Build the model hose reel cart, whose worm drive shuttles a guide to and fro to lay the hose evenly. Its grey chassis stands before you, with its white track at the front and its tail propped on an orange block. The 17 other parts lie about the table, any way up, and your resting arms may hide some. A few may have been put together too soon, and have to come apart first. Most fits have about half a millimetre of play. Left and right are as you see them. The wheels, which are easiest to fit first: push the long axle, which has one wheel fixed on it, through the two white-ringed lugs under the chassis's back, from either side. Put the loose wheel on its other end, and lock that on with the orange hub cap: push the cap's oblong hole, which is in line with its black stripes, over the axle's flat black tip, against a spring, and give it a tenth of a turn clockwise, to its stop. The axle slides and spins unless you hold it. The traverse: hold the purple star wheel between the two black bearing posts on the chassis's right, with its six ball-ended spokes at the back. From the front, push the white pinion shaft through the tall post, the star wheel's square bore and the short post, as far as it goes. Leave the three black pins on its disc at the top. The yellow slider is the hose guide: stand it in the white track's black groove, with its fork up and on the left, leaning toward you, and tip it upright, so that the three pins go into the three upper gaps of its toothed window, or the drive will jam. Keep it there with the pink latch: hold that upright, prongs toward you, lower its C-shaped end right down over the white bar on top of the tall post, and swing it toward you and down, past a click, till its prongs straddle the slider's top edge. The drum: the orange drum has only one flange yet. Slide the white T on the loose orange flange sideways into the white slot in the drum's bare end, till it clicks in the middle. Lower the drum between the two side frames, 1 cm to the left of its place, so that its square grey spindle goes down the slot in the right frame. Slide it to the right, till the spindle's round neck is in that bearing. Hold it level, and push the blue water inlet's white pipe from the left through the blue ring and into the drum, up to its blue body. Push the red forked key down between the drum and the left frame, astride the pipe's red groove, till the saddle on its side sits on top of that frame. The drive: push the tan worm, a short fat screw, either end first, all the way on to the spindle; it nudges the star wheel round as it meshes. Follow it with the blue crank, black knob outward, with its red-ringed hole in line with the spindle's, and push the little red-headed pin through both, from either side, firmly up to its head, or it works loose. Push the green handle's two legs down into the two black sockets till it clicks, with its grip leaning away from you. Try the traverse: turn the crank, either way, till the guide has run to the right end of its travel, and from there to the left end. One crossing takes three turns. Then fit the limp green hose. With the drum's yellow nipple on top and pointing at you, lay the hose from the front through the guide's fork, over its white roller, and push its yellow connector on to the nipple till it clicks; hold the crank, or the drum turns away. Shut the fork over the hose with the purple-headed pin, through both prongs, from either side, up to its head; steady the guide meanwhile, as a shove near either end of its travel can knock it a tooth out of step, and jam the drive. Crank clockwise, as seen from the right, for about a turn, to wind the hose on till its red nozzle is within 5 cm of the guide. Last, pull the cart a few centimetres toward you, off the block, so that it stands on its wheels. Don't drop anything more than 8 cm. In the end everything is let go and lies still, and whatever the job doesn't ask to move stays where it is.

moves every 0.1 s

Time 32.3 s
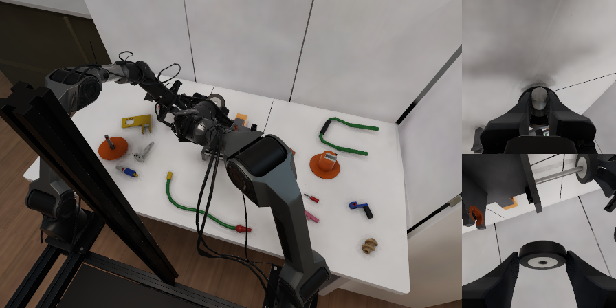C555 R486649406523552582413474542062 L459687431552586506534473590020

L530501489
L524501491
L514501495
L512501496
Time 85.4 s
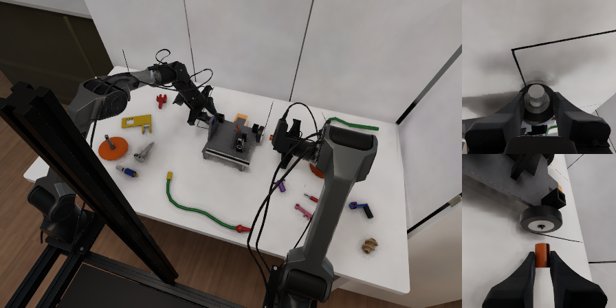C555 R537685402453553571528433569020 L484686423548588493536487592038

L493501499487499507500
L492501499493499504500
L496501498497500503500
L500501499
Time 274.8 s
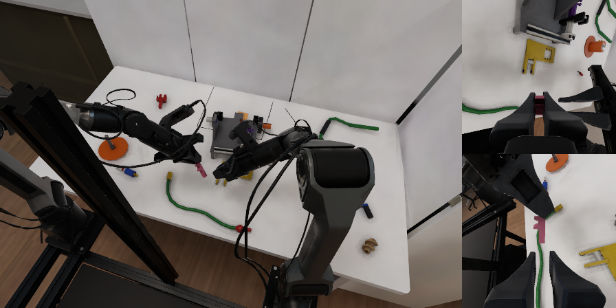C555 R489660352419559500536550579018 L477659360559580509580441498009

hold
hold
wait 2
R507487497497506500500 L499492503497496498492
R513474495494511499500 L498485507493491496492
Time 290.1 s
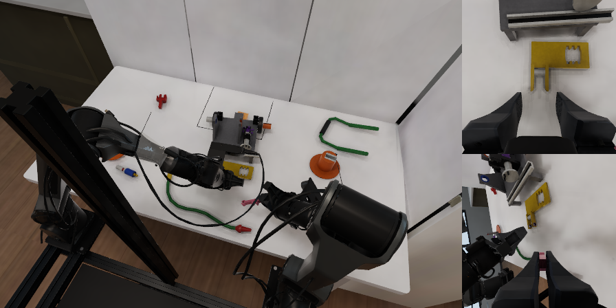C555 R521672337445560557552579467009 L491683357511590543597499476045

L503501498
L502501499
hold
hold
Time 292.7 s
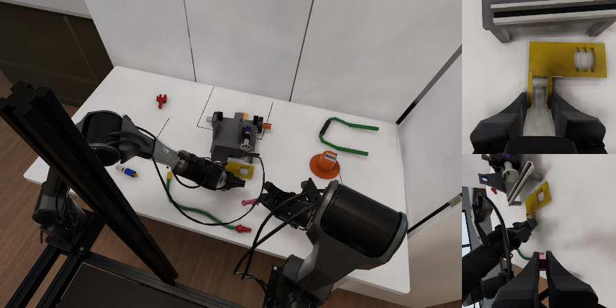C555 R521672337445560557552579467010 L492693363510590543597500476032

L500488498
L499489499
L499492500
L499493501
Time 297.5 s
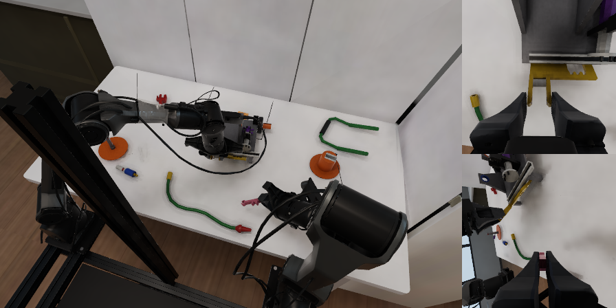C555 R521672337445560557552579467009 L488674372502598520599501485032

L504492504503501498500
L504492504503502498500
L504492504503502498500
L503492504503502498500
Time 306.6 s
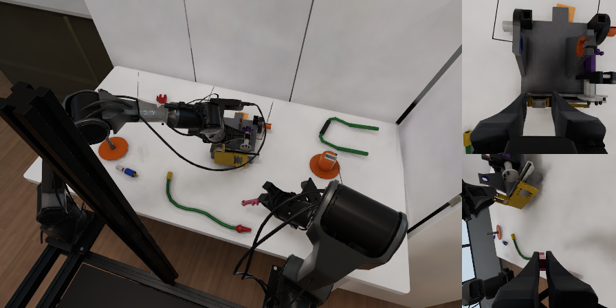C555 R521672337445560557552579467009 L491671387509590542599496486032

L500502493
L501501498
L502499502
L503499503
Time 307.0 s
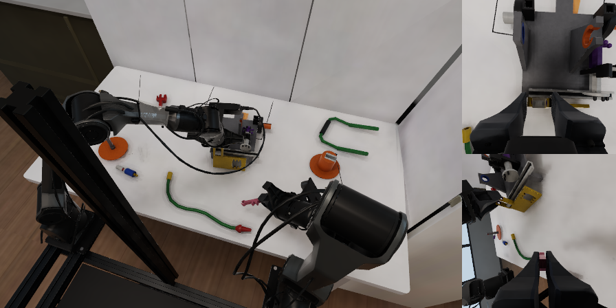C555 R521672337445560557552579467009 L490674385508591541599497487032

L502499504
L502498505
L502498505
L502498505
L502498505
L502498505
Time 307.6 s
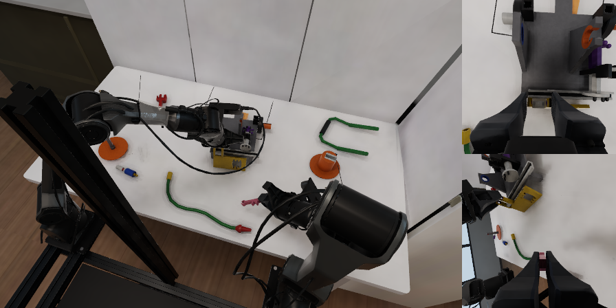C555 R521672337445560557552579467009 L490674386509591541599497487032

L502498504
L502498503
L502498503
L502498502
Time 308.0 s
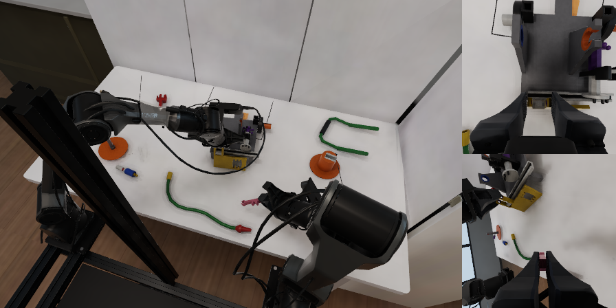C555 R521672337445560557552579467009 L491674386508590542599497487032

L501498501
hold
hold
hold
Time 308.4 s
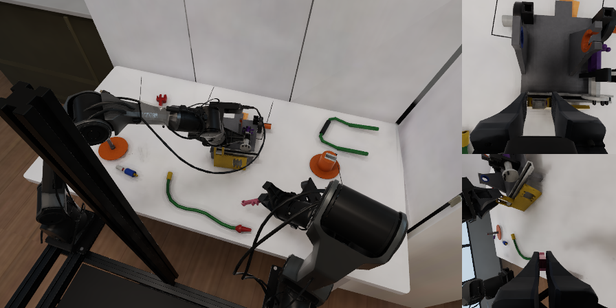C555 R521672337445560557552579467009 L491674387509590542599497487032

L500499500500501500514
L500499500500501500509
hold
hold
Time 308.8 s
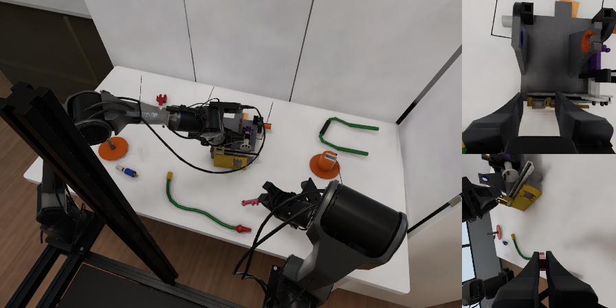C555 R521672337445560557552579467009 L491674387509590542599496487042

hold
hold
hold
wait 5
L500502498496500501500
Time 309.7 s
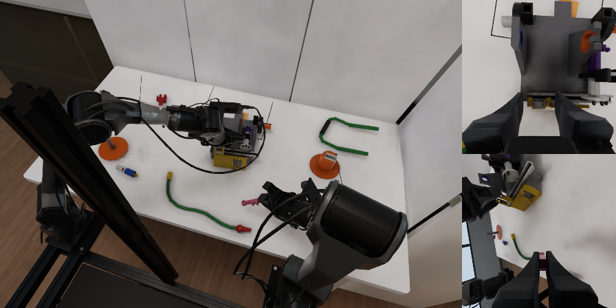C555 R521672337445560557552579467009 L491674387509590542599496487042

L499505497492500502500
L499507496489501503500
L498510494487501504500
L497512494487501506500
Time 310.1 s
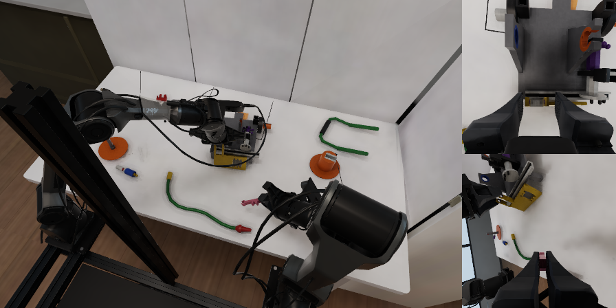C555 R521672337445560557552579467009 L492675386509594532599496485042

L497512494487501506500
L498512493487501505500
L497512493487501505500
L498510494490501504500
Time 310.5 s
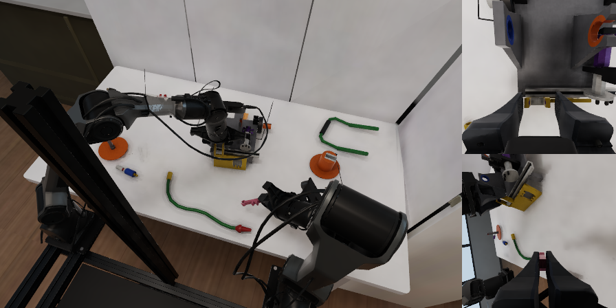C555 R521672337445560557552579467009 L491677385505598521599498484042

L498507495494500503500
L498505496497500502500
L498504497
L499504497
L498504498
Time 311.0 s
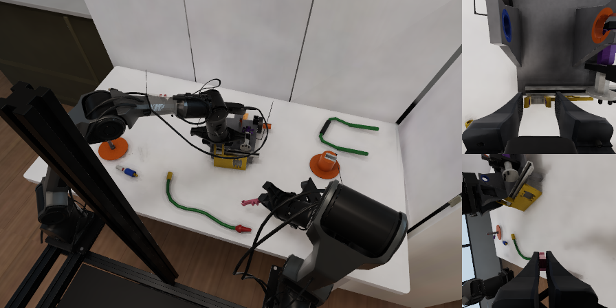C555 R521672337445560557552579467009 L491678385504598518599499483042

L499503498
L499502498
hold
hold
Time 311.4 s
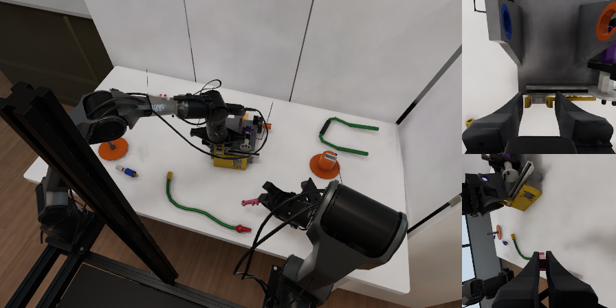C555 R521672337445560557552579467009 L491678384503598517599500483042

hold
L500500500500500500460
L500500500500500500460
L500500500500500500470
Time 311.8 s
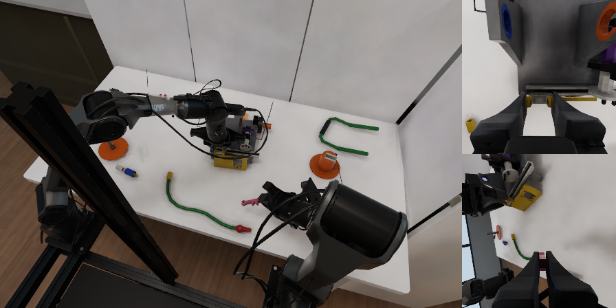C555 R521672337445560557552579467009 L491678384503598517599500483032

L500500500500500500469
L500500500500500500469
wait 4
L500493494507500499490
L500486489513500498490
L503479486519500497490
L508472489522501495490
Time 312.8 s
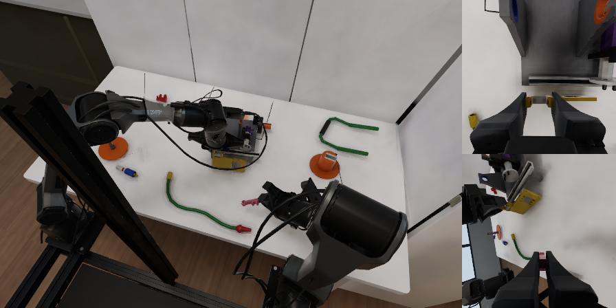C555 R521672337445560557552579467009 L490676380502596528599503484032

L510468493523501494490
L509468495523501493490
L509470496523501494490
L510471496523501494490
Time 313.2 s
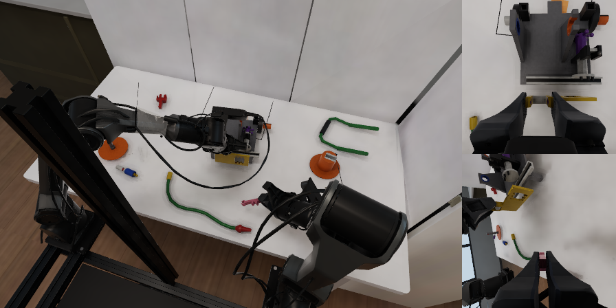C555 R521672337445560557552579467009 L492668378507586551599502484032

L510475497521501494490
L509478499520500495490
L505485504514500497490
L502490507508500498490
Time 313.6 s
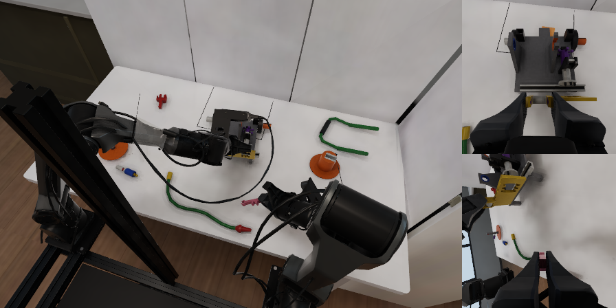C555 R521672337445560557552579467009 L496662378512575565599500483032

L500496509504500500490
L500499510
L500500509
L500498507
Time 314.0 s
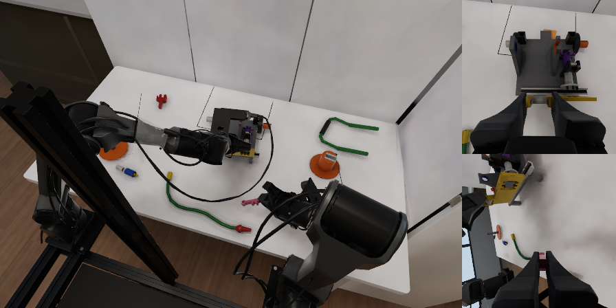C555 R521672337445560557552579467009 L495663379510575566599500484032

L501497504
L502496503
L502496503
L502496503
L502496503
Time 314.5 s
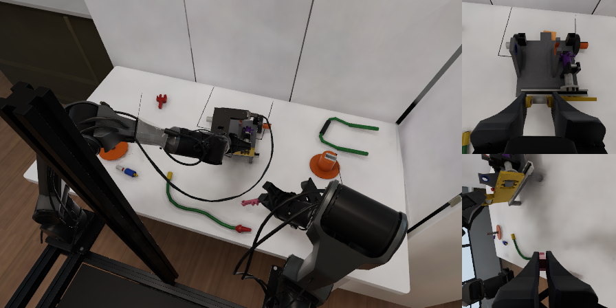C555 R521672337445560557552579467009 L495662380511574566599501483032

L501497502
L501498501
hold
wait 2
L501499501502500499490
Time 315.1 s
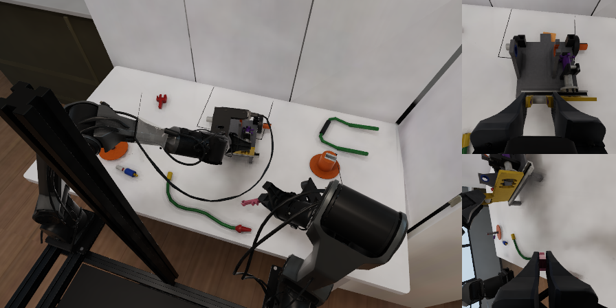C555 R521672337445560557552579467009 L495662381511573567599501483032

L502499502504500500490
L502499502503500500490
hold
L500503498
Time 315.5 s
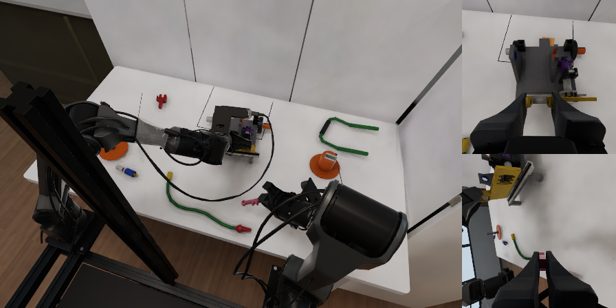C555 R521672337445560557552579467009 L496661382512571569598501483032

L500503498
L500503498
L500502498
L500501498
hold
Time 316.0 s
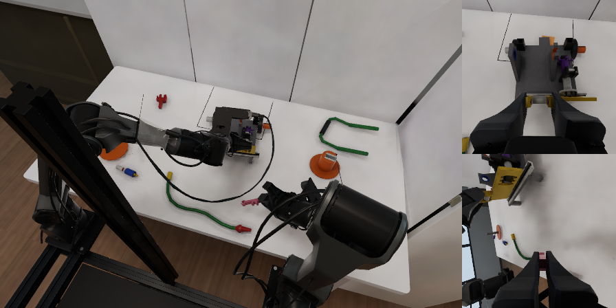C555 R521672337445560557552579467009 L496662381511571569598501483032

hold
hold
hold
hold
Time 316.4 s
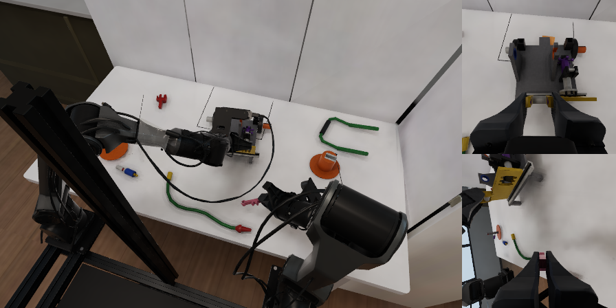C555 R521672337445560557552579467009 L496662381511571569599501483032

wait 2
L498502502499499499490
L497504504497499499490
L497504504497499499490
L497503503
L498503502
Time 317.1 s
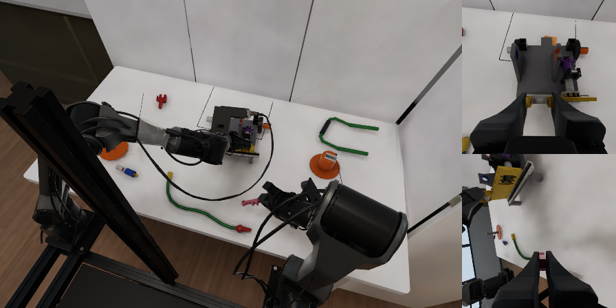C555 R521672337445560557552579467009 L495662382510572569599501484032

L499506501
L499508502
L499508502
L499510502
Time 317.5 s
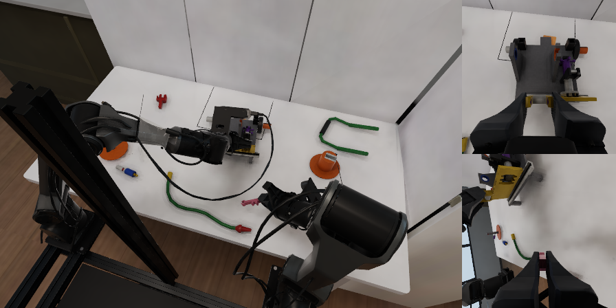C555 R521672337445560557552579467009 L496663382511572568599500484032

L498511502
L498510502
L498508502
L498505502
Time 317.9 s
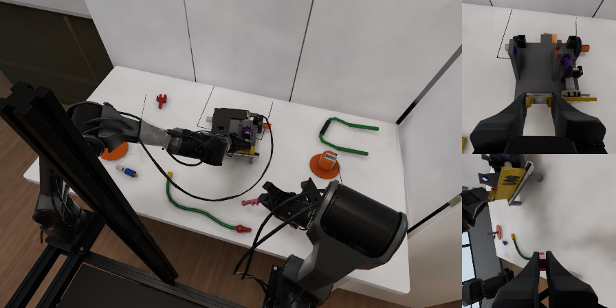C555 R521672337445560557552579467009 L496664382511573568599500485032

L498504502
L498504502
L499504502
L499502501
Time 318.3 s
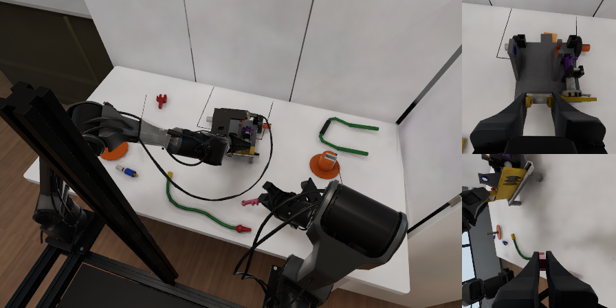C555 R521672337445560557552579467009 L496665383511573568599500484032

hold
hold
L500500500
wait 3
L501499502496500501490
L502498504492500501490
L503498506488500502490
L503498507487500502490
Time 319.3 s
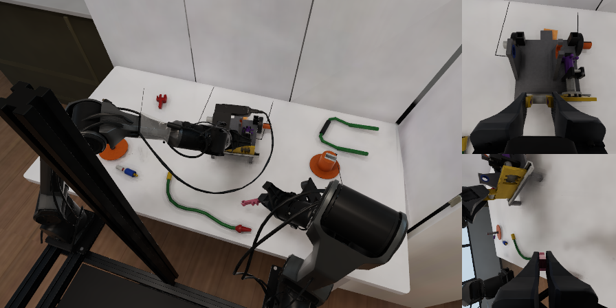C555 R521672337445560557552579467009 L496665384510578561599500483032

L503498507487500502490
L502498507487500502490
L501499504492500501490
L501498502496500501490
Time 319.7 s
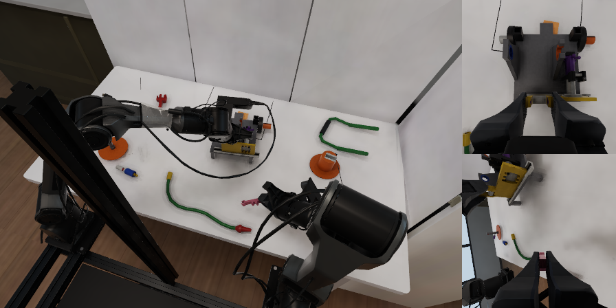C555 R521672337445560557552579467009 L496665386509585551599499483032

L500498501
L501498501
L501498500
L501498500
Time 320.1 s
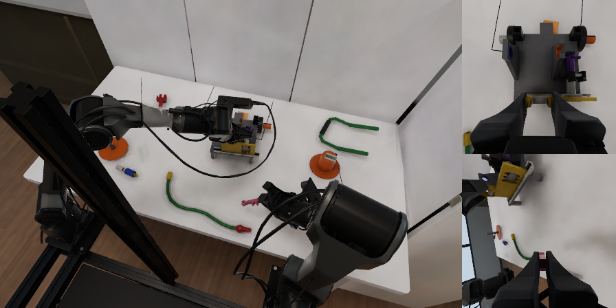C555 R521672337445560557552579467009 L496665386509586551599500483032

hold
hold
hold
hold
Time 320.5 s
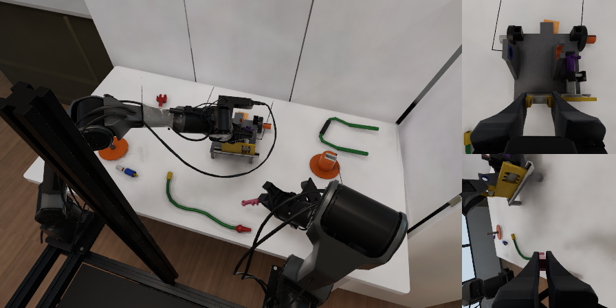C555 R521672337445560557552579467009 L497665386508586551599500483032

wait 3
L500499500500500499514
L500499500500500500513
L500499500500500500524
L501499499500500500513
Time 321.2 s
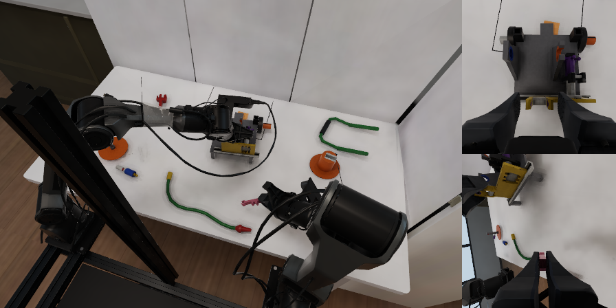C555 R521672337445560557552579467009 L497664386508586551599500484053

L500501499500500500506
hold
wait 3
L500501499500501500505
L500501499500501500505
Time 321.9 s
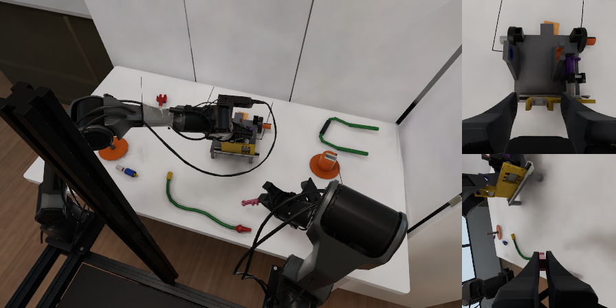C555 R521672337445560557552579467009 L497665386508586551599500484059

hold
hold
hold
hold
L499490500
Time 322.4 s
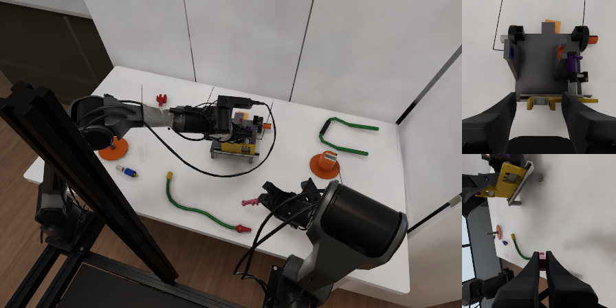C555 R521672337445560557552579467009 L496665386508586550599500484060

L498481500
L497475500
L497472500
L498480500
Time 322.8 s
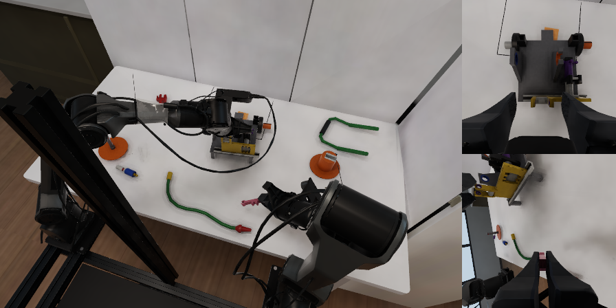C555 R521672337445560557552579467009 L496658387509585551599500483060

L499489499
L500496499
L501498499
L501498499
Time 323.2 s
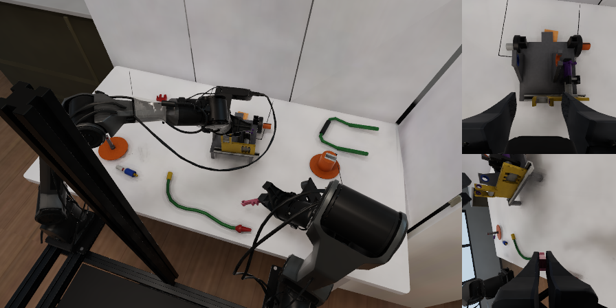C555 R521672337445560557552579467009 L495657387509585551599500483060

L501498499
hold
hold
hold
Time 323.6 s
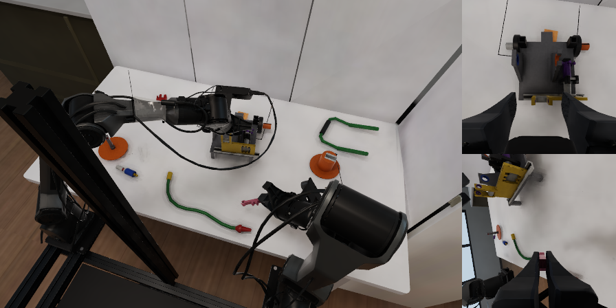C555 R521672337445560557552579467009 L496656386509586551599499484060

hold
hold
R494496502497493500491 L499488492500501498500
R489493504494485500491 L498476484500502497500
R488491506491481498491 L497472479499503494500
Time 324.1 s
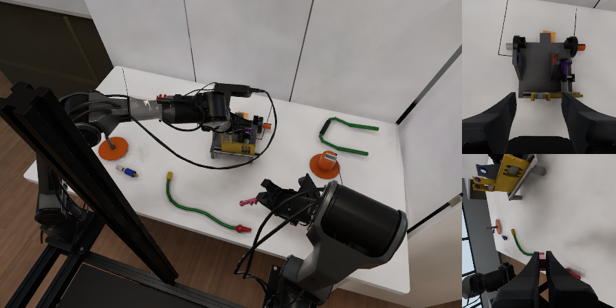C555 R519671338440562550555578469009 L496652384512585551598497483060

R490491506489480496491 L495475478497504493500
R494492507488482493491 L493495485492505490500
R497492507487483491491 L492512491488506488500
R501492510488486487491 L494522494485507485500
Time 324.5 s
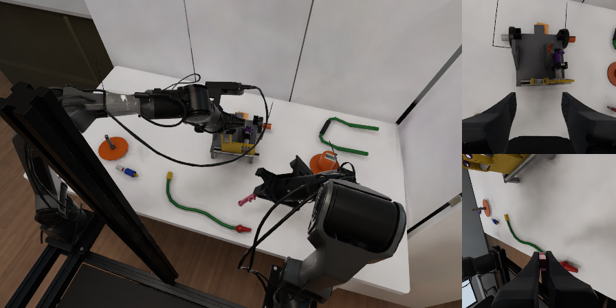C555 R517668340436571531565571472009 L493648379521587544597487479060

R504491513489488484491 L493525497483507484500
R508489518491492480491 L494524497483507483496
R511486522493494478491 L495523496484508482500
R512481528497498477491 L496522496484507482500
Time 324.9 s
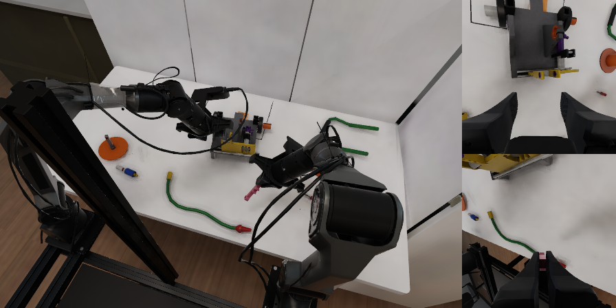C555 R520664347452586514583550475009 L489658378539589521591465478057

R513478533500501477491 L496521497484507482500
R512474536504504479491 L495520498485506483500
R511472536506505480491 L494519498486505484500
R507477529506505485491 L496515499490504487500
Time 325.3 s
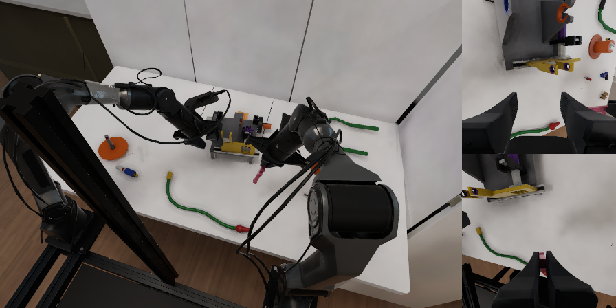C555 R524656357473595517592531474009 L487663376556583501581446480057

R505475529508506487491 L496517499491503488495
R504471530510507488491 L494520499489503489495
R503471530511507490491 L493520498490504491500
R499472535512505490491 L492521496488504490500
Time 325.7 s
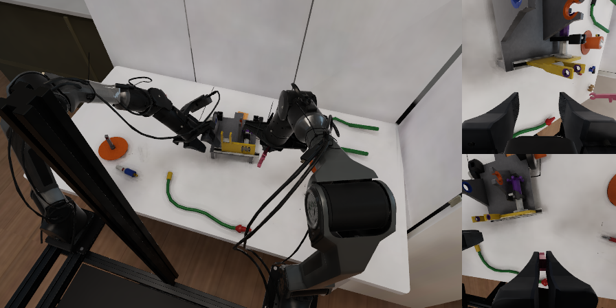C555 R525648365487596526593520470009 L486668376566575492573434484053

R496475539513503489491 L491522494487505490500
R495478536512502491491 L492519494488505491500
R491485538511499491491 L494513495492503494500
R486490543511496491491 L496508497495501497500
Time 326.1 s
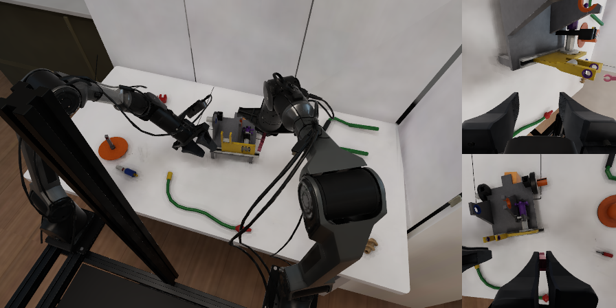C555 R524644375499594534595512471009 L484672376572567482566426488053

R484493545512494490491 L498505495497500499500
R481495543512494492491 L497505496
R481495537511494493491 L497505496
R481495533510495495491 L497505496
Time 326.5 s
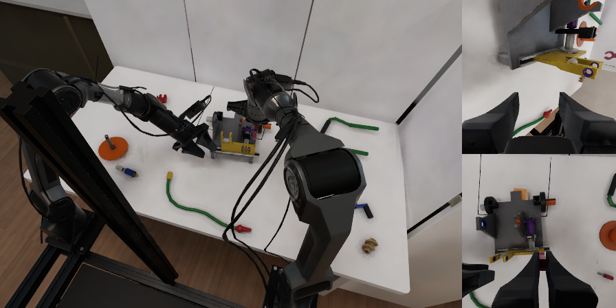C555 R519645386506591541598503479009 L484672375573566481565425488053

R483494528509495496491 L497504497
R485493524508496498491 L498503499
R489492518507497499491
R491495514506498500491
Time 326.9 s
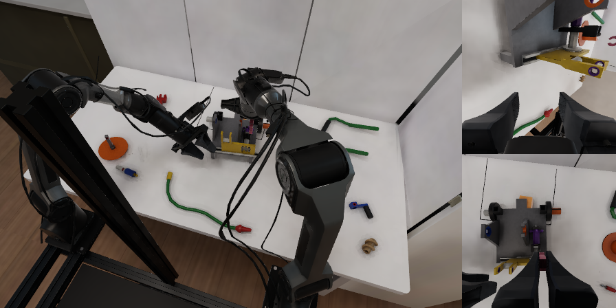C555 R516646391508589544598500483009 L483673375572566480566425489053

R492498511506499501491
R492500511506499501491
R492501510505499501491
R493503508504498501491
